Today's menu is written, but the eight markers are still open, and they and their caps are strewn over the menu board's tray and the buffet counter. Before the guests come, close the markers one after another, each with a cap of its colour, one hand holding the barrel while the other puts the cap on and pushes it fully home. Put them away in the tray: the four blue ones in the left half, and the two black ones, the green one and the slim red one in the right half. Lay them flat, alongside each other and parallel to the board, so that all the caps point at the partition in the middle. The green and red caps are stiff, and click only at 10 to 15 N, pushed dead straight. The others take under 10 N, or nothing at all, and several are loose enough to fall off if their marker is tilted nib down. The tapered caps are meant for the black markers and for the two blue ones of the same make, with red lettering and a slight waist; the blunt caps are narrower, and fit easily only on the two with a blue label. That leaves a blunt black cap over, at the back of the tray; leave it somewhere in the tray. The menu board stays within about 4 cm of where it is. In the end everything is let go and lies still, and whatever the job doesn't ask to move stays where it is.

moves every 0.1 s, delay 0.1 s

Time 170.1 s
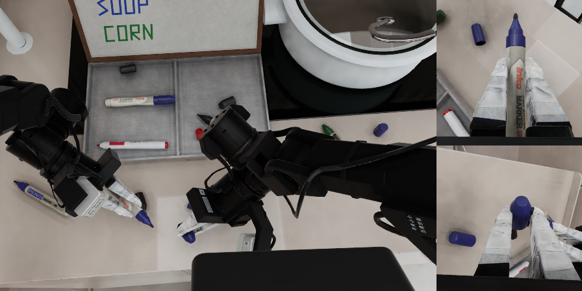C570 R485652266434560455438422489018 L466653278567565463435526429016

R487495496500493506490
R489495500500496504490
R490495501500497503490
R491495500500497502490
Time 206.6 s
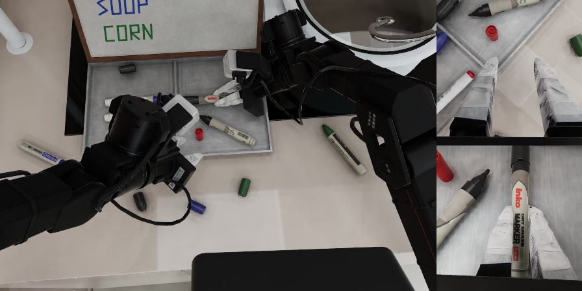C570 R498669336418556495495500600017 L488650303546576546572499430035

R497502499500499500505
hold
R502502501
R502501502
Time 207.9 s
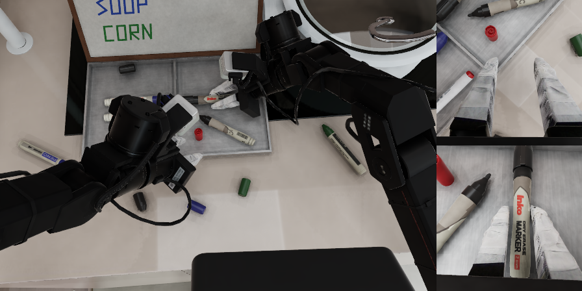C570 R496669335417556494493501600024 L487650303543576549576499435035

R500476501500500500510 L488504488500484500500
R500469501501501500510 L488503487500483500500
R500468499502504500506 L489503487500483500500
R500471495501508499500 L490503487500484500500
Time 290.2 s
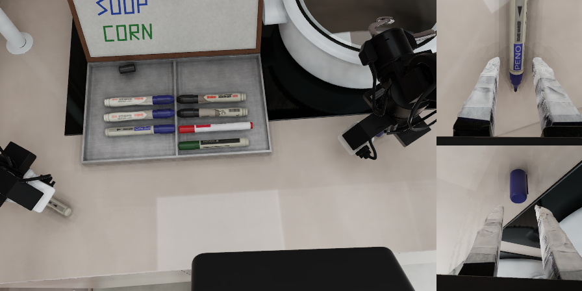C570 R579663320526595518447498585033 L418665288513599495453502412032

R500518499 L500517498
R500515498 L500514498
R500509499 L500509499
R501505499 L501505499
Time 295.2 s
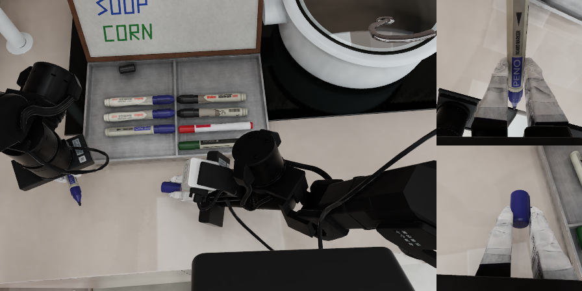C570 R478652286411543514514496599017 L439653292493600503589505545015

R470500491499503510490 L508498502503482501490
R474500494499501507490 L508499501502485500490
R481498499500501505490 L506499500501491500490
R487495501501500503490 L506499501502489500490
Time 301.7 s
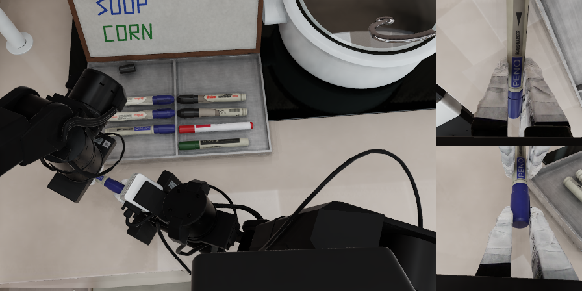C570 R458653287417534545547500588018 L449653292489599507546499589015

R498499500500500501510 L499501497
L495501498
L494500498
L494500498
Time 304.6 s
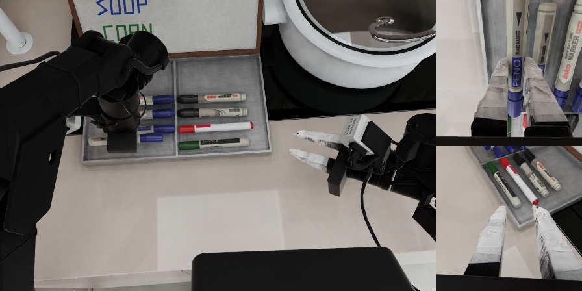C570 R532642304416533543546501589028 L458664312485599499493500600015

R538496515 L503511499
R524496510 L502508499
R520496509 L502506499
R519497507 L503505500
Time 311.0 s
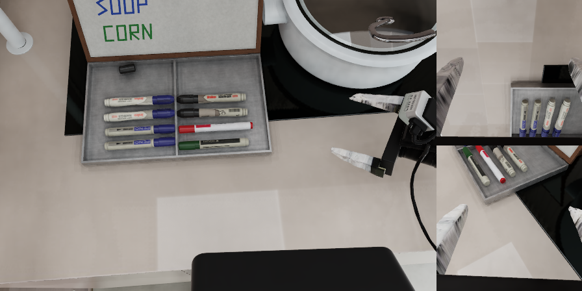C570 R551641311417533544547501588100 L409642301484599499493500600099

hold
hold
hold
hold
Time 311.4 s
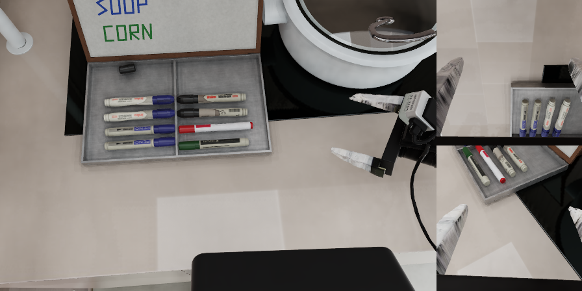C570 R551641311417533544547501588100 L409642301484599499493500600099

hold
hold
hold
hold
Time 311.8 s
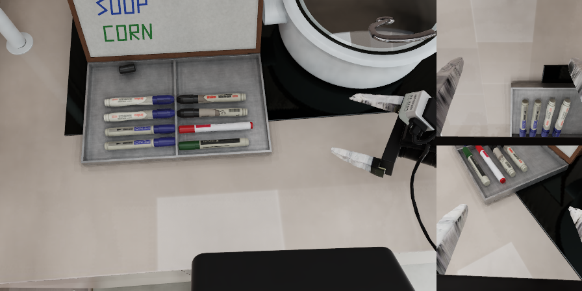C570 R551641311417533544547501588100 L409642301484599499493500600099

done
